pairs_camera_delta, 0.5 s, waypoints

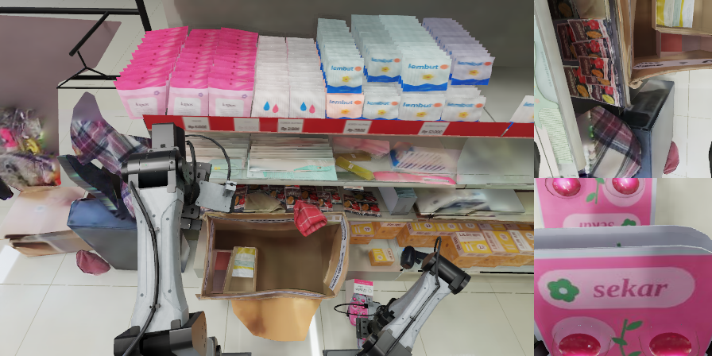R 386 590 1034, 1 59 81, 99 12 -10, 73. L -160 51 643, 6 25 96, -11 96 -25, 98. Camera 1268, 2 -63 -77

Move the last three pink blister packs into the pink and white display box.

R: position x=-3 y=-1 z=+5 rotation rx=+2.7 ry=-1.3 rz=+0.1 grip=-41 | L: position x=+0 y=+0 z=+0 grip=+1
